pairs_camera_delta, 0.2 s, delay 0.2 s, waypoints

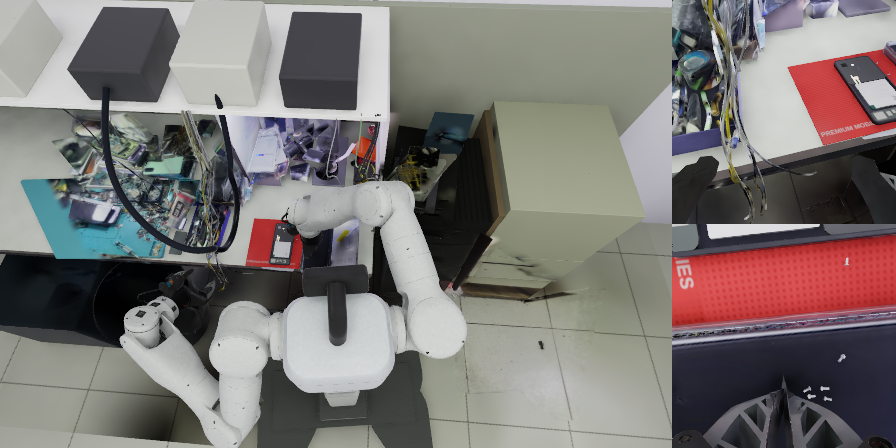R -79 87 1346, 2 47 88, 21 -87 46, 3. L -412 158 1176, 27 -41 87, 94 29 -16, 82. Camera 1257, -2 -47 -88

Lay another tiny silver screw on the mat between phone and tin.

R: position x=+0 y=-8 z=-13 rotation rx=+0.1 ry=-0.2 rz=+0.2 grip=-3
